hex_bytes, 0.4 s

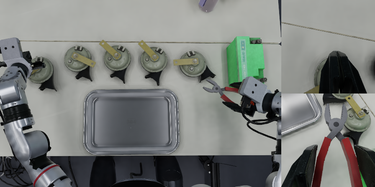R 255 763 136, -67 68 31, 43 1 90, 51. L -338 816 272, -11 70 71, 98 -4 19, 0. Camera 915, 1 98 18, 100 -1 0

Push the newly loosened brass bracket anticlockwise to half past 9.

8008008008008008006A77477C98AE8267EB7F8FFF
